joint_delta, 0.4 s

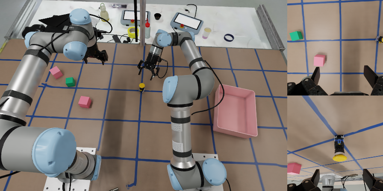R joints 99 -37 47 -59 -65 27, 589 -28 121, -67 33 -66, -45 -89 0, 89. L joints -91 -89 -90 -86 94 -2, 510 247 356, 8 6 -99, 0 -100 -6, 88. Camera -81 -37 1095, 48 1 -88, 4 -100 1

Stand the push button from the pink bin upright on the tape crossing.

R498497479521499499500
